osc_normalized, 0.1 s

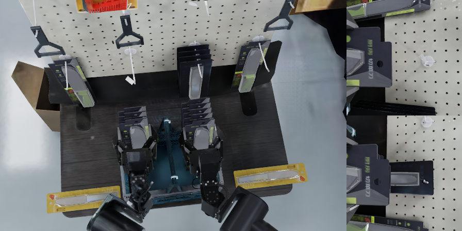R 506 -52 302, 99 1 -17, 2 -100 2, 78. L 527 123 294, 98 2 -17, 2 -100 0, 78. Camera 137 57 1412, 35 -4 -94, -10 -99 0

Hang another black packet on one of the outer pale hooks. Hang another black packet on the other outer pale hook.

[-0.002, 0.003, 0.158, 0.000, 0.000, 0.000, -0.29, 0.000, 0.000, 0.144, 0.000, 0.000, 0.000, -0.29]
